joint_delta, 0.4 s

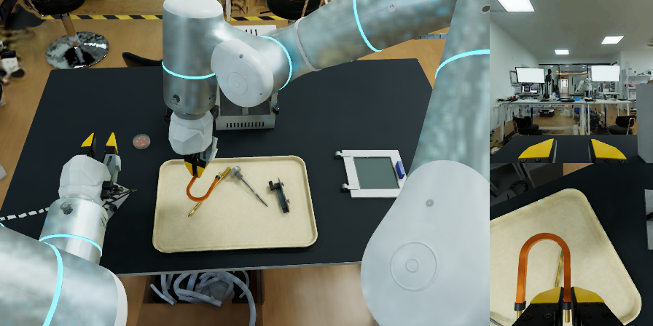R joints -137 32 5 104 -53 38 -6, 650 111 97, -21 11 -97, 44 90 0, 7. L joints 54 122 5 134 -163 79 -158, 679 307 190, 100 1 -1, 1 -100 -1, 31. Camera 76 26 857, 62 -3 -79, -4 -100 1

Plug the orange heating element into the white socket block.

R501739424627599636716493 L500500500500500500500501
